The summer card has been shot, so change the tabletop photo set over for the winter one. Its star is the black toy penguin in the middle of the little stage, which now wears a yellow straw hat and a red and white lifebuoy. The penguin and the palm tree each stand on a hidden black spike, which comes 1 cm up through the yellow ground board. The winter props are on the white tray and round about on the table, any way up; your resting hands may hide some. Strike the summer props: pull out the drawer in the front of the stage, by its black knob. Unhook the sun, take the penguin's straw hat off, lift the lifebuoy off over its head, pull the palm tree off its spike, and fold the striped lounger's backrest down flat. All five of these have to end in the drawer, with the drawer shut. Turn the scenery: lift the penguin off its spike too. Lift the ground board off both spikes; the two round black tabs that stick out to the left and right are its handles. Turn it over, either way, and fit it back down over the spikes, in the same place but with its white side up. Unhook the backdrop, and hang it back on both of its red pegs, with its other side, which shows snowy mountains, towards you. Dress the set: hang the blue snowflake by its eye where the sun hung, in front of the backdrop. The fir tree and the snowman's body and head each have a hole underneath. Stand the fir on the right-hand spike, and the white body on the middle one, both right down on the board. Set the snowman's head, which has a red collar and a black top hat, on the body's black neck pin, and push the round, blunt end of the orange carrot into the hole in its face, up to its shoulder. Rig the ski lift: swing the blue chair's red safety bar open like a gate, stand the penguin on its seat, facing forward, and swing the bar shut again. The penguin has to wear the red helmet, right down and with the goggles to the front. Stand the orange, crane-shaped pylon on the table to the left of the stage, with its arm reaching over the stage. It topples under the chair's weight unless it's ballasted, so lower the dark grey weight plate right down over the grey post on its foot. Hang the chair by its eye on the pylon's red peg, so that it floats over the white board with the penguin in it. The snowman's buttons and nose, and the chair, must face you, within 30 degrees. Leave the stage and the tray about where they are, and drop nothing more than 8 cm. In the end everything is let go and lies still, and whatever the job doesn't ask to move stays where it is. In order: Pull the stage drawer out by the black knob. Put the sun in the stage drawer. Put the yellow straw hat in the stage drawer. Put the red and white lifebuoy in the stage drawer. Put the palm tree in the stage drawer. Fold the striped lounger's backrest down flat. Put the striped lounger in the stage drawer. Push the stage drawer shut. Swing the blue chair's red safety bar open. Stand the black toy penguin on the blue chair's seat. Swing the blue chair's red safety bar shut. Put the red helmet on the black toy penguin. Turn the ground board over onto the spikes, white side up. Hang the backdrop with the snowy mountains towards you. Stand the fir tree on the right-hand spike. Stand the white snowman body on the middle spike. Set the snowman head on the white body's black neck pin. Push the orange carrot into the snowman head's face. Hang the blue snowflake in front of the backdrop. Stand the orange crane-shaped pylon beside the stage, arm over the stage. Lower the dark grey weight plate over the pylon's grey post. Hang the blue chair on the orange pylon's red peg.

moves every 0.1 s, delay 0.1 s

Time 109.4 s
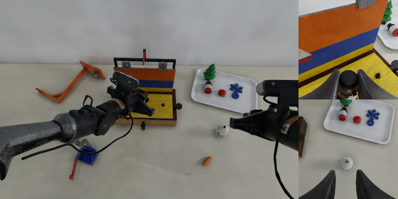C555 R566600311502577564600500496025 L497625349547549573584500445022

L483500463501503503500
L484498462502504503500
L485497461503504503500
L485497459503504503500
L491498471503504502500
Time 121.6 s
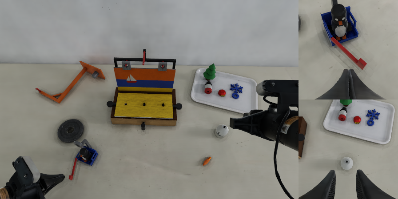C555 R566600311502577564600500496025 L437648287552570549569499428000

L521502504
L522500503
L522498505
L522498507
L521498510502501499500
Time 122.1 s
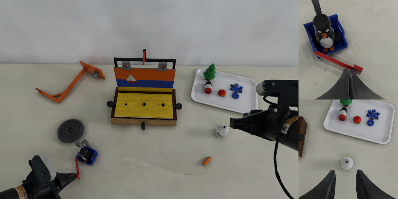C555 R566600311502577564600500496025 L446649288552571549569499428000

L518497512
L514497510
L512496513
L510496513
L509497513
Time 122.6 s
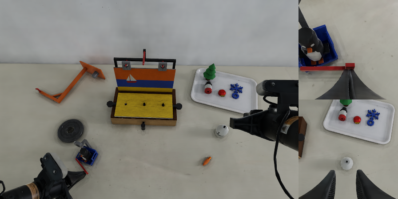C555 R566600311502577564600500496025 L451650289552571548568499427000

L508497513
L507497511
L507496511
L507496512
L506496511
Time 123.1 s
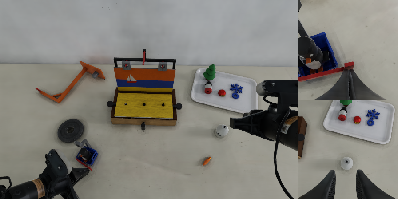C555 R566600311502577564600500496025 L453650292552571548568500427000

L505496509
L504497507
L504497507
L504496507
L504496507
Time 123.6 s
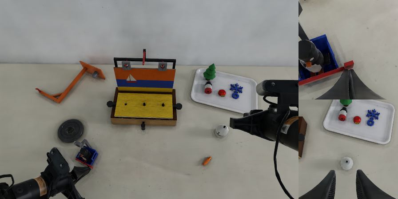C555 R566600311502577564600500496025 L454650293552571548569499427000

L503496505
L502498503
L501498501
hold
hold
R507498512504501498525 L496493495
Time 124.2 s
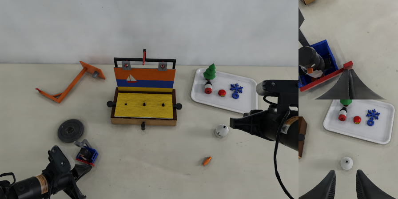C555 R566600311502577564600500496025 L455649294552570549568500427000

R514497524507501495525 L491488490
R521498534510501492512 L486488487500499502500
R525499539512501491500 L483492485498498503500
R523498537511500492500 L484496486498497504500
R522502537510498493500 L479498492499494505500
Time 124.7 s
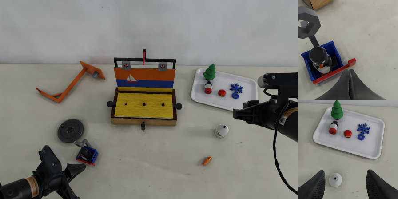C555 R573600320509569572600492495050 L451644293551569551569503428000

R522507537509497493500 L474499498501492507500
R521509537509496493500 L471499502501490508500
R519514537508495494500 L470498504502489510500
R517517537507493495500 L467496506503488510500
R516519535506492495500 L467495507503488510500
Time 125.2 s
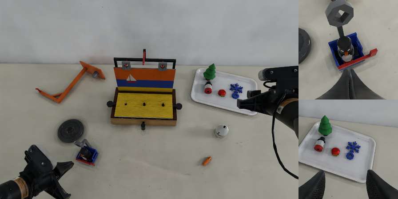C555 R581604333511561578599485497050 L443642294540571558575510435000

R513523534505490497500 L466492508503487510500
R510526533503489501500 L465490511503487510500
R507527531502489502500 L465488513503487510500
R504530528502488503500 L465484517503487509500
R502532527502488504500 L464481518502486509500
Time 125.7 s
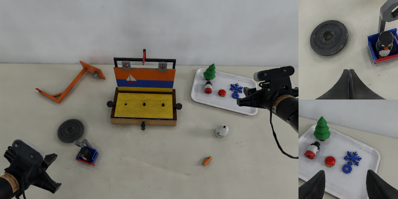C555 R587616347502556583598482510050 L429637300518571568583525451000

R502532525502488504500 L465481518501486508500
R500532523502487505500 L469478519498486505500
R499532520502486507500 L472474520496486503500
R498531518501487507500 L475473520496486501500
R497532514501487508500 L484473515495489498500
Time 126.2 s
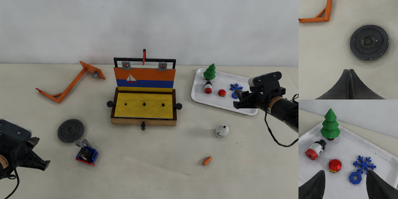C555 R587631357483554582595488528050 L417628309498572570589533469000

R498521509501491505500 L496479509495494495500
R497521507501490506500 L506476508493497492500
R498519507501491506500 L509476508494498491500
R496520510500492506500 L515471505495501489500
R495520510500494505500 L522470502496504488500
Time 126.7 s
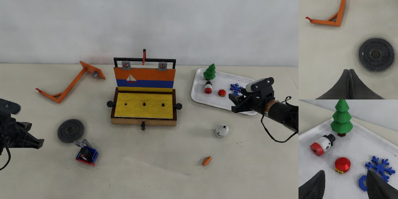C555 R585641361466551579591496542050 L416617315498577564594523475000

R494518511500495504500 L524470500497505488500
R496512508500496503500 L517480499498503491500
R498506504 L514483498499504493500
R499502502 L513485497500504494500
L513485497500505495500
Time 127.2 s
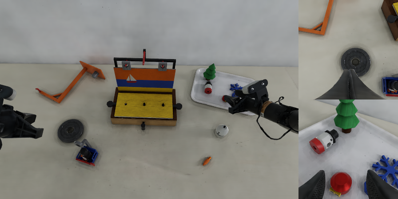C555 R583647363460550577588500547050 L424608315512578561595509471000

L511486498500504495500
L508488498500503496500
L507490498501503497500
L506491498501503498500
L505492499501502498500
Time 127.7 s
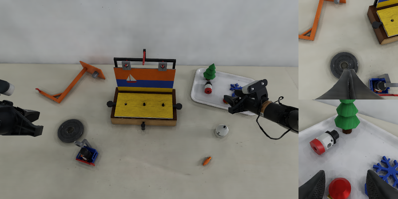C555 R583647364459550576588500547050 L429603315520577560594503466000

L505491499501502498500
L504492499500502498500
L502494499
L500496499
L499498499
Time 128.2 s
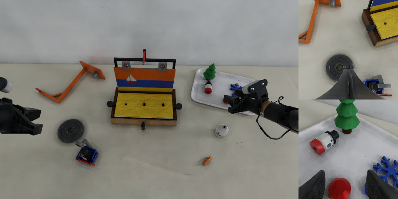C555 R583647364459550577588500547050 L431601315523577560593500464000

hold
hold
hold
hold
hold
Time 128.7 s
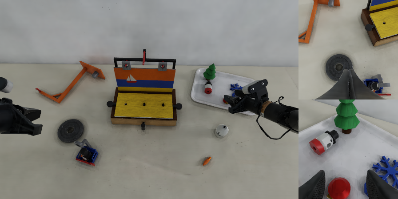C555 R583647364459550577588500547050 L431600314524577560593500463000

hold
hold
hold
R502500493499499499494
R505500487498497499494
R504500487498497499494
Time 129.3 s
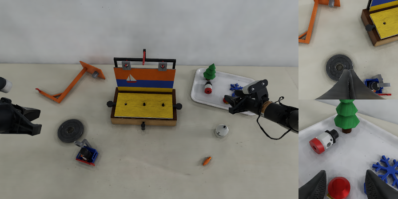C555 R584647363459550576588500548046 L431600314524577560593500463000

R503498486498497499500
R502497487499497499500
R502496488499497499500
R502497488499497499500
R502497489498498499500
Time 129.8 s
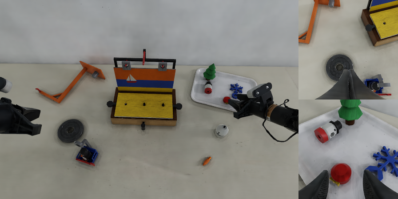C555 R586648359456552573586500551042 L431600314524577560593500463000

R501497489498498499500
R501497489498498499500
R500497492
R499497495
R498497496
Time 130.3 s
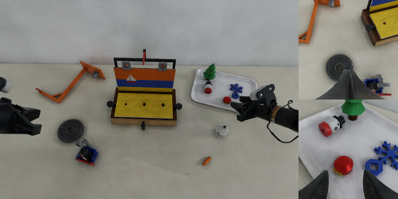C555 R587647356455554571585500553042 L431600314524577560593500463000

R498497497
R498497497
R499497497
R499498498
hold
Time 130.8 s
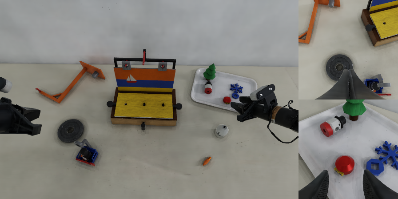C555 R586647355455554571584500554042 L431600314524577560593500463000

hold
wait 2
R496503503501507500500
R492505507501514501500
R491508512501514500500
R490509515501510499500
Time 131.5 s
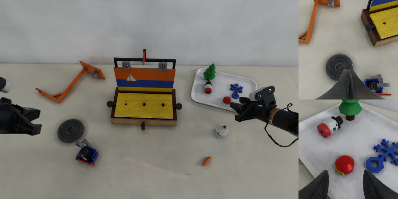C555 R585648355460553575589502546042 L431600314524577560593500463000

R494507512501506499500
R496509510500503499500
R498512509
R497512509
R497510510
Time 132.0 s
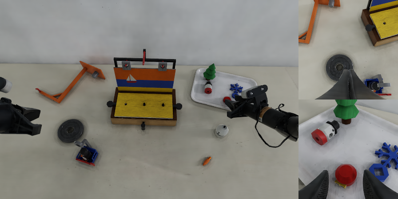C555 R583649359465552578591501541042 L431600314524577560593500463000

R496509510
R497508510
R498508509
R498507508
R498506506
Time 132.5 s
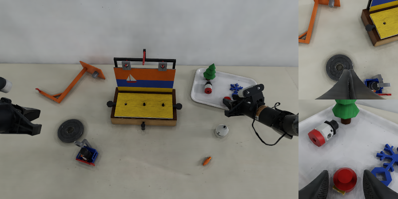C555 R582651362465553578591500541042 L431600314524577560593500463000

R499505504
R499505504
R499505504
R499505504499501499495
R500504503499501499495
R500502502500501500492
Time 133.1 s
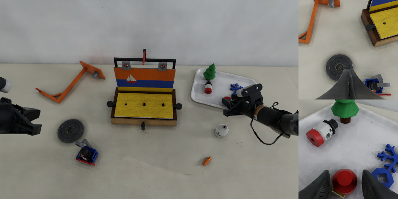C555 R582652363466553577592500540038 L431600314524577560593500463000

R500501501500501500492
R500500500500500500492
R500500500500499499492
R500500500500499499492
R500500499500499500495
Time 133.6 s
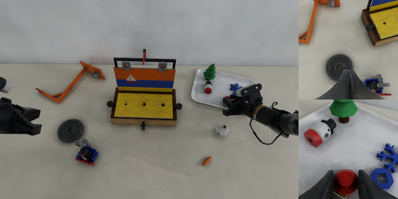C555 R582652363467553578592500539029 L431600314524577560593500463000

R499500499500500500495
R499500499500500500506
hold
hold
hold
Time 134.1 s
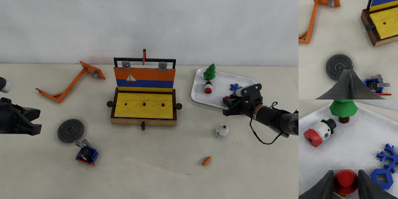C555 R582652363467554578592500539029 L431600314524577560593500463000

R499491499
R499481499
R494472499
R490465500500501499500
R478460500499502498500
R467456499499502497500
R457456497499503497500
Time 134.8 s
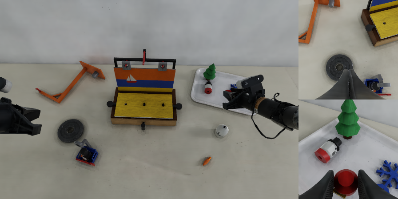C555 R578640364469554578592498539029 L431600314524577560593500463000

R451457495499503497500
R454468493498503498500
R458476492497504500500
R462483491497504500500
R463490488496503500500
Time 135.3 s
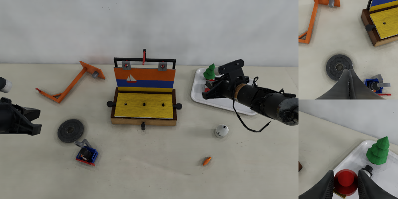C555 R557626363472557577592495538029 L431600314524577560593500463000

R463494487496503499500
R462496486496503500500
R475497490497503500500
R477499488497503500500
R474501485496503500500
